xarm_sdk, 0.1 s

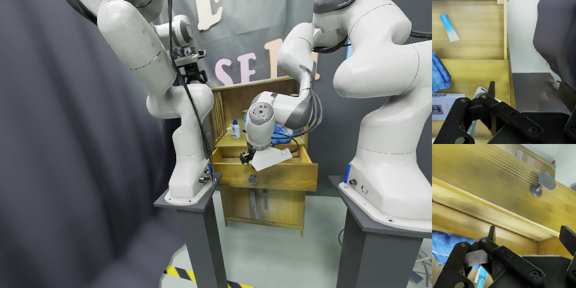R 164 59 29, 67 12 -74, -40 89 -21, 88. L 341 382 371, 14 0 -99, 0 100 0, 88. Camera -524 -5 348, 89 33 -30, 30 -94 -14
right.set_servo_cartesian([163.6, 58.8, 28.6, -163.8, 40.1, -145.2])
right.set_gripper_position(850)
left.set_servo_cartesian([341.5, 381.5, 371.2, 179.9, 8.2, -179.9])
left.set_gripper_position(850)

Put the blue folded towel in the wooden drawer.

right.set_servo_cartesian([222.3, 35.6, 48.3, -142.6, 39.2, -120.9])
left.set_servo_cartesian([341.5, 381.5, 371.2, 179.8, 8.3, -179.9])
